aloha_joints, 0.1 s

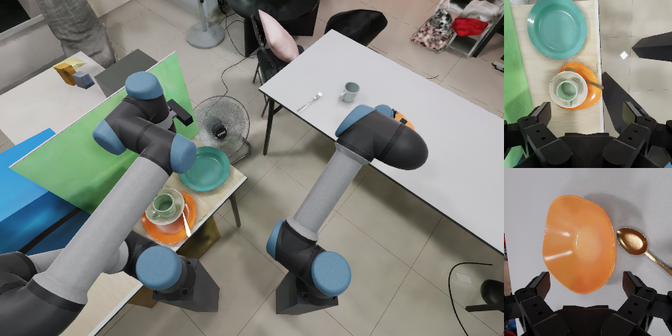R joints -216 -37 88 -179 -98 94, 718 -643 136, 41 -46 -79, -59 52 -61, 85. L joints -205 -116 115 -88 -91 18, 326 242 460, -2 0 -100, -68 -73 2, 85. Camera -143 -17 1229, 49 1 -87, 3 -100 1
[-3.581, -2.032, 2.014, -1.536, -1.583, 0.317, 1.00, -3.770, -0.638, 1.539, -3.120, -1.706, 1.648, 1.00]

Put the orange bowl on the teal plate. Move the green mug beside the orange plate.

[-3.581, -2.032, 2.014, -1.536, -1.583, 0.317, 1.00, -3.803, -0.595, 1.529, -3.178, -1.684, 1.716, 1.00]
